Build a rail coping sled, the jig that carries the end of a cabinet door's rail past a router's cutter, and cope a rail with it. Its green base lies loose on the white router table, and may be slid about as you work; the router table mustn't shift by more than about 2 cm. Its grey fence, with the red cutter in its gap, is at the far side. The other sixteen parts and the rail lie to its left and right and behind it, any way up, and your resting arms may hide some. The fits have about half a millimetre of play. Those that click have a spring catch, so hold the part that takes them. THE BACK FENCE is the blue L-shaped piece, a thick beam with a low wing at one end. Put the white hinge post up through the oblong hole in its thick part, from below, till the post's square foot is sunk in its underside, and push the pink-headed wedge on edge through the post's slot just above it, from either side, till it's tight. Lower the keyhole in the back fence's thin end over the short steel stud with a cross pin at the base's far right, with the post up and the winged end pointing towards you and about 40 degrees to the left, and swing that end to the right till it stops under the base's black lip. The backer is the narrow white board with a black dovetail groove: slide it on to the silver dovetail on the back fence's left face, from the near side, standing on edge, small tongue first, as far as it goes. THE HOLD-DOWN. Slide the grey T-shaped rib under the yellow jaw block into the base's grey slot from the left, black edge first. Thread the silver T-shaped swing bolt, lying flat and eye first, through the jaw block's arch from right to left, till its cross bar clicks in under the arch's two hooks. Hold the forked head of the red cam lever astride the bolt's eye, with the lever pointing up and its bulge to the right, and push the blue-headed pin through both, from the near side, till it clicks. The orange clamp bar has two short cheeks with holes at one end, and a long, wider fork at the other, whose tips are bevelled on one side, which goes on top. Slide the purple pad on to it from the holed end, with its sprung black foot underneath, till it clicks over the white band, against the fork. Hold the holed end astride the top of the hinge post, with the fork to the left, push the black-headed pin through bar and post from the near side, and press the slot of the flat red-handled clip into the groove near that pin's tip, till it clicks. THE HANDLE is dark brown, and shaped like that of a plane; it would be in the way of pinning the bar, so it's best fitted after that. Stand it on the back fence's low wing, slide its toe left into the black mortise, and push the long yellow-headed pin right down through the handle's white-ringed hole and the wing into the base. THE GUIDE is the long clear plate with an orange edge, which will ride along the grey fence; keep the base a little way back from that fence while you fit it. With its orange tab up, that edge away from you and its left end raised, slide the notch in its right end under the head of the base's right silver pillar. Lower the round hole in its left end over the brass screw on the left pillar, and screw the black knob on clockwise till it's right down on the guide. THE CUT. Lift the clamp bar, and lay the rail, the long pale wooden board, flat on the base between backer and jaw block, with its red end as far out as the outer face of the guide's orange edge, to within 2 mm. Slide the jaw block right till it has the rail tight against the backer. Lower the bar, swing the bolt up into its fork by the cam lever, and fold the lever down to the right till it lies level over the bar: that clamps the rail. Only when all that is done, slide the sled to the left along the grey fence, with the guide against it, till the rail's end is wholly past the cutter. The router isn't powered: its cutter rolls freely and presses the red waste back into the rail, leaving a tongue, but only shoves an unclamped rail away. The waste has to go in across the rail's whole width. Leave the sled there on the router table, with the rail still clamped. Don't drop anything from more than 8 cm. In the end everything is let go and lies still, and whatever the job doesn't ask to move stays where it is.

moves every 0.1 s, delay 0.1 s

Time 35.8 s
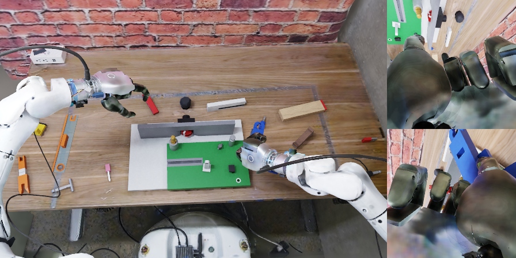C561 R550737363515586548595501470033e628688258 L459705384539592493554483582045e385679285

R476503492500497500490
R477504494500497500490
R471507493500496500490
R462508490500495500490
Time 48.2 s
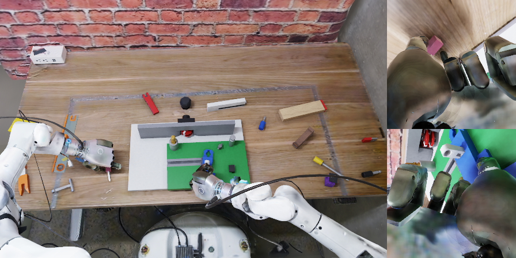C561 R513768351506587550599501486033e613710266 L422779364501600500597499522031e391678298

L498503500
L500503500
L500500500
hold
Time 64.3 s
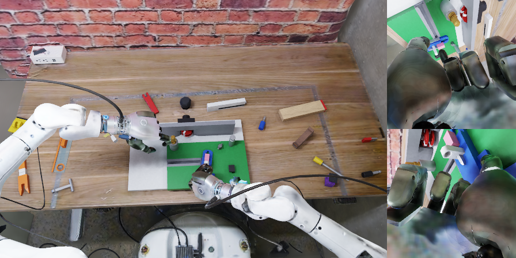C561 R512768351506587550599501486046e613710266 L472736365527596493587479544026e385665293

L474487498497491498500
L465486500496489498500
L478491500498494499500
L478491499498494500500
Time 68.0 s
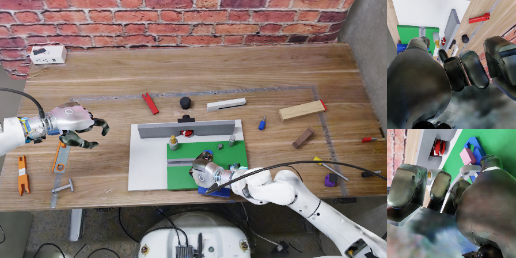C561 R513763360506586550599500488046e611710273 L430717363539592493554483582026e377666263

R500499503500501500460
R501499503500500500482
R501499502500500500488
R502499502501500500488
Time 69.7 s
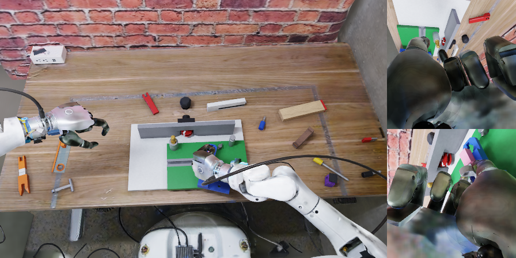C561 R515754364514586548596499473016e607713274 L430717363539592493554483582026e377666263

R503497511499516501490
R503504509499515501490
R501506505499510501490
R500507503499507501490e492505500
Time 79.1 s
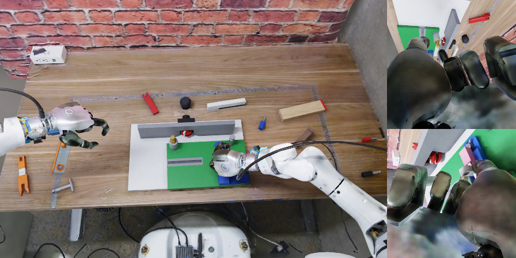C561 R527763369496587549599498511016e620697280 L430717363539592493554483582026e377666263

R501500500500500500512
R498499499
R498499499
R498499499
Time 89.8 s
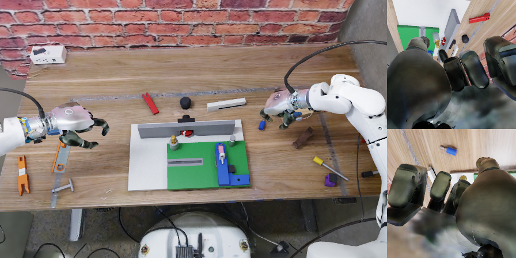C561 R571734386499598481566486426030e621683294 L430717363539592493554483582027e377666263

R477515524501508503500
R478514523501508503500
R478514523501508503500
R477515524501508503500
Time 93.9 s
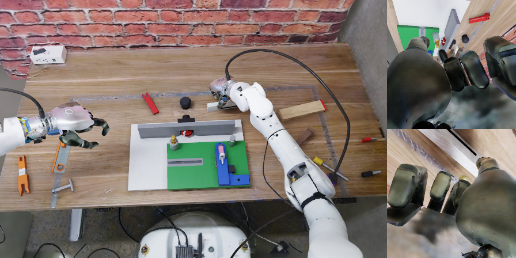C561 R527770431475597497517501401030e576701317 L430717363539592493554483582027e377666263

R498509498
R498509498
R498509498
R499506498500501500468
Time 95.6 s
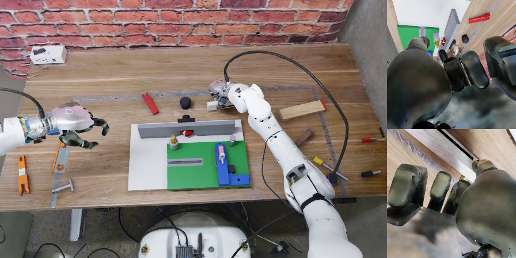C561 R526770430475597497516501401016e577702316 L430717363539592493554483582027e377666263

R500476503
R499464491501495501490
R498453478501489501490
R498447473502487500490
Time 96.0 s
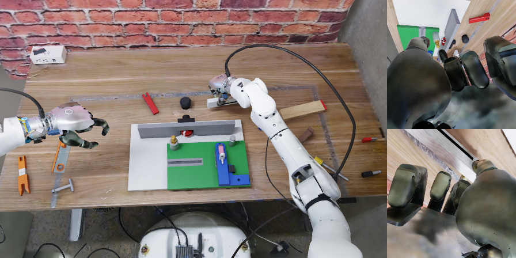C561 R526759427475597495521500402016e581701315 L430717363539592493554483582027e377666263

R497448471501487500490
R496451467501486500490
R498453466502485500490
R498459461502484500490
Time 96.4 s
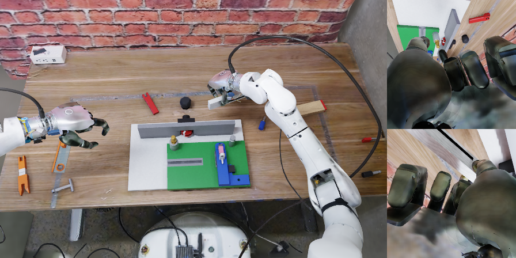C561 R525740413476597490540500408016e592700311 L430717363539592493554483582027e377666263

R498463458502483500490
R498472461501484500490
R499479467501486500490
R499483470501487500490e519488493
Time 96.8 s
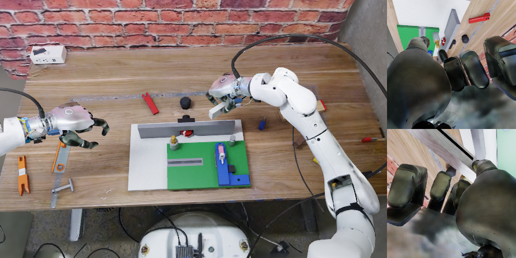C561 R524728396478597485560501420016e601697307 L430717363539592493554483582027e377666263

R499486469501487500490e519487492
R499488468501486499490
R498491470501487500490
R499494469501488500490
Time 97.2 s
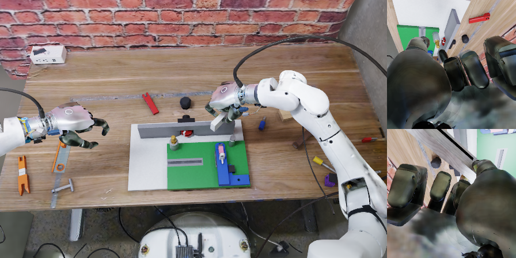C561 R524723383481597482574502433016e607693304 L430717363539592493554483582027e377666263

R499496466501487500490
R498497470501487500490e513490493
R499501470501488500490e512490493
R498504467500487499490
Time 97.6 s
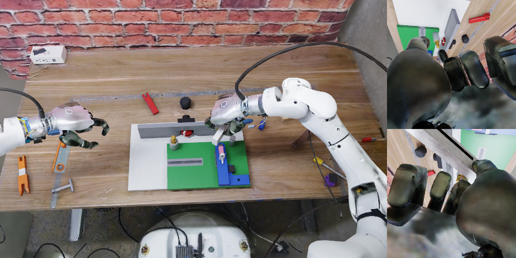C561 R523722370484597480585503447016e612691301 L430717363539592493554483582027e377666263

R497505468500487499490
R498508470500487500490
R498511468500487500490
R497512468500487500490
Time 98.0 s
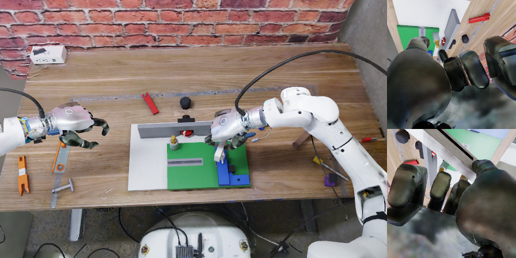C561 R523724357489597477593502464016e614690298 L430717363539592493554483582027e377666263

R497516469500488500490
R497520471500488500490
R498523470500488500490
R498514481500493500490
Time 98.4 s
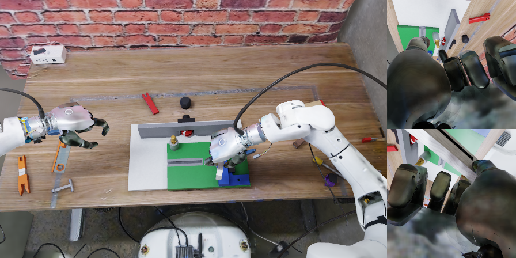C561 R523731345493597476598502481016e615692296 L430717363539592493554483582027e377666263

R498516483500494501490
R497522481500492501490
R497528476499491500490
R497518484500494500490
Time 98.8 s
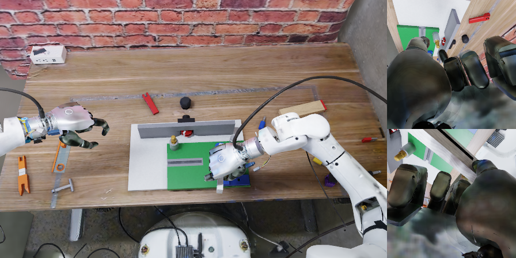C561 R522740337496597476600502492016e615695293 L430717363539592493554483582027e377666263

R498520487500495501490
R498526486500494501490e497508495
R498529484499494500490e496508495
R499519489499496500490
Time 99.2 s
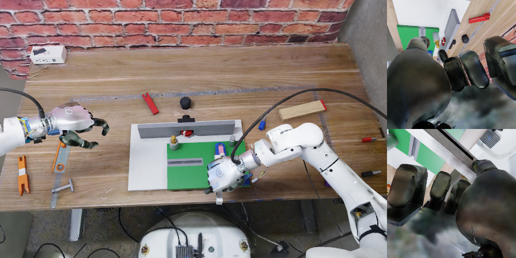C561 R522749331498597476600502500016e613700290 L430717363539592493554483582027e377666263

R498517495
R498517499
R499516499e499502498
R499512500e502498500
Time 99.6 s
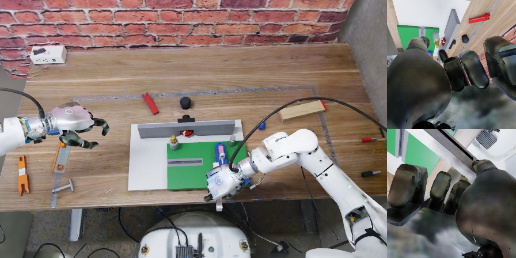C561 R522757329498597475600503503016e611703289 L430717363539592493554483582027e377666263

R501510501
R499508501
R499507500
R499506500e503495502
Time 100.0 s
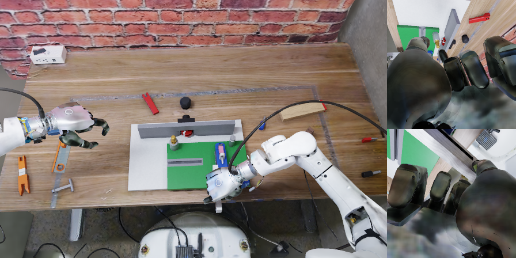C561 R522762329498597475600502503016e611703289 L430717363539592493554483582027e377666263

R499506501e505492503
R501507501
R500503500
hold
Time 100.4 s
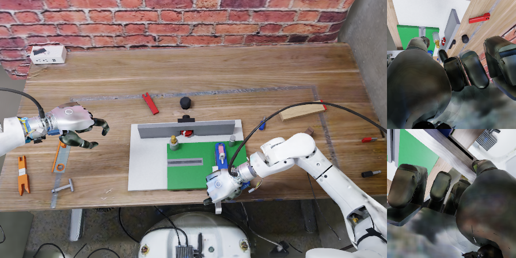C561 R522764329498597475600503502016e612702289 L430717363539592493554483582027e377666263

Re502495503
Re502495503
hold
hold
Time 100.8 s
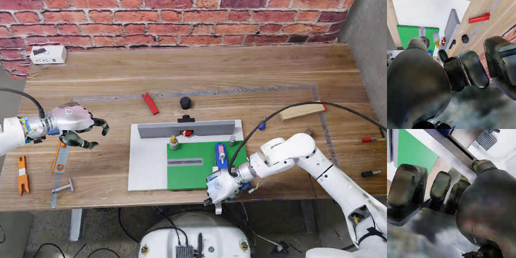C561 R522765328498597475600503502016e613701289 L430717363539592493554483582027e377666263

hold
R500501502
R500503503501499500490
R501503505
R500501505e504491507
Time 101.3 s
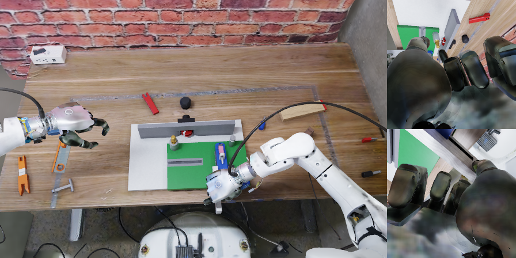C561 R522765329498597476600502503016e612701290 L430717363539592493554483582027e377666263

R500500506e505488508
R502501506
R500501505
R500501506
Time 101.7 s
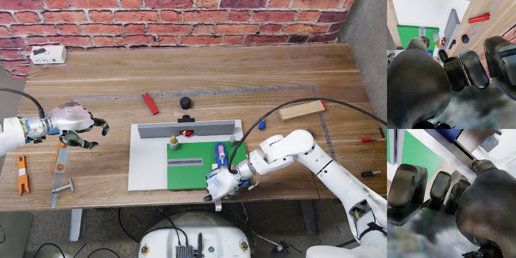C561 R522765332498597476600503503016e613698292 L430717363539592493554483582027e377666263

R500501505e503491507
R500500506e504488508
R502500504
hold
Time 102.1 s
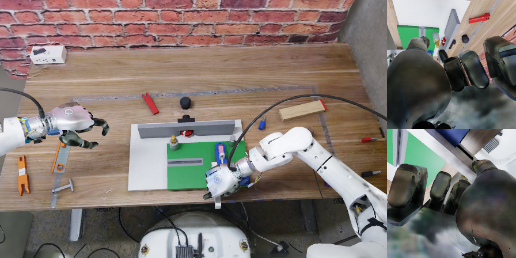C561 R522765333498597475600503504016e613696294 L430717363539592493554483582027e377666263

hold
hold
hold
R500500511
R500501520
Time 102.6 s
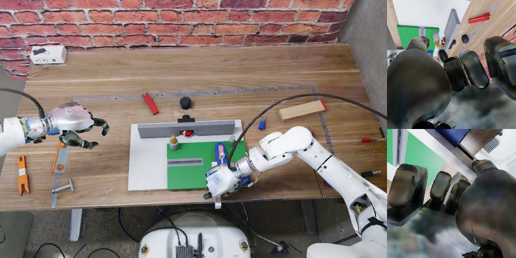C561 R522765334498597475600503504016e613696295 L430717363539592493554483582027e377666263

R500500525
R500500522e494491518
R500500522e495488518
R500500523501500500490
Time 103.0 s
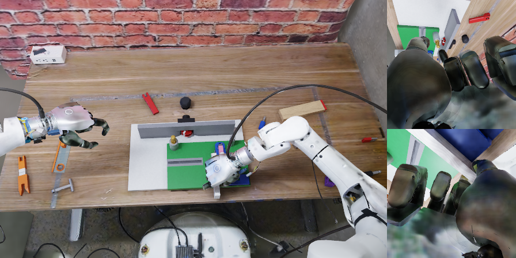C561 R521765343498597476600503503016e609695301 L430717363539592493554483582027e377666263

R500500523
R500500520
R500500513e497488513
R500500510e500485512
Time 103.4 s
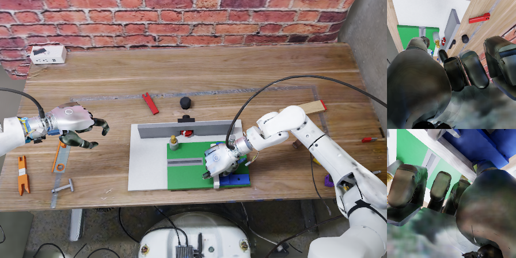C561 R521766352497597477600503503016e605692307 L430717363539592493554483582027e377666263

R501501510
R500501510
R500500505
R500500504e501489506
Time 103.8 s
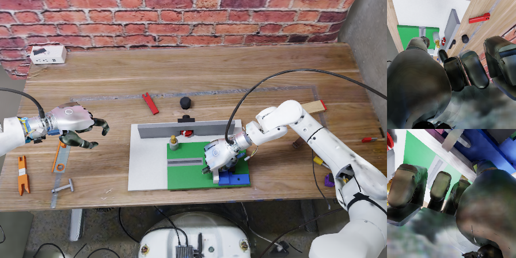C561 R521766356498597477600503503016e604689311 L430717363539592493554483582027e377666263

R500500505e501487508
R501501505
R500501503
R500501504
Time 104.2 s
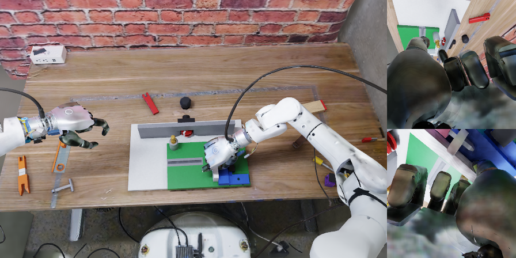C561 R521765358498597477600503503016e604685314 L430717363539592493554483582027e377666263

R500500504e500491505
R500500503e501489506
hold
hold
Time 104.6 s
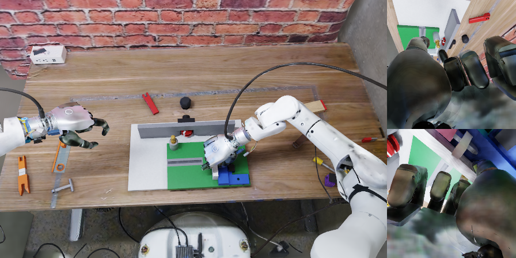C561 R521766359498597477600503503016e603683315 L430717363539592493554483582027e377666263

hold
hold
R500500501500501500515
R500500501500501500515
R501501500500500500512
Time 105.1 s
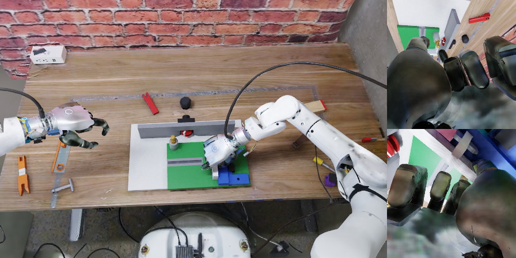C561 R521765360497597477600503503019e603683315 L430717363539592493554483582027e377666263

hold
R501501499
hold
hold
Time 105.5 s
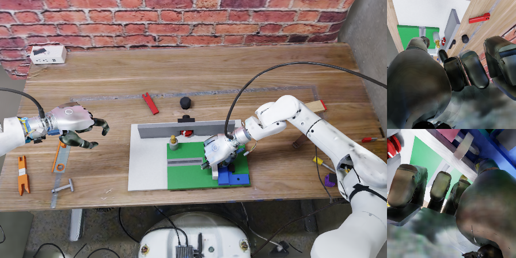C561 R521765360497597477600504503025e603683315 L430717363539592493554483582027e377666263

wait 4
L487506505501493499522
L474512510501486497522
L476514506499488498510e501525482
L477514505499488497500e503539481
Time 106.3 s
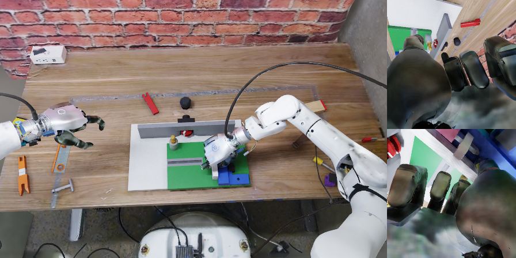C561 R521765360497597477600504503025e603683315 L424719365541591499545481587047e377667259

L474510511502486495500
L479506510502489496500
L478509509501488496500
L473511511501485496500e508529483
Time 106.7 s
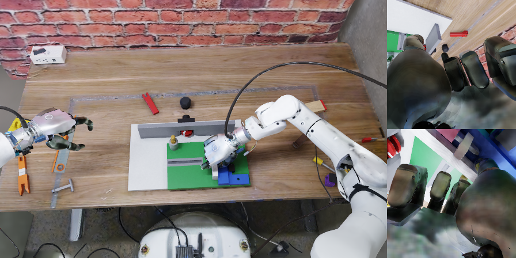C561 R521765360497597477600504503025e603683315 L415724368545589507529478593047e378679253

L478510507501488497500e507526487
L480508508501488496500
L474508512502486496500
L478510508501489497500
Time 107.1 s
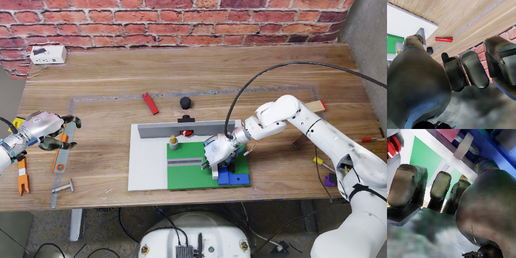C561 R521765360497597477600503503025e603683315 L405728372547587517510476597047e381687248

L478511507501489497500
L472512511501485496500
L479511507500488497500
L480510507501489497500
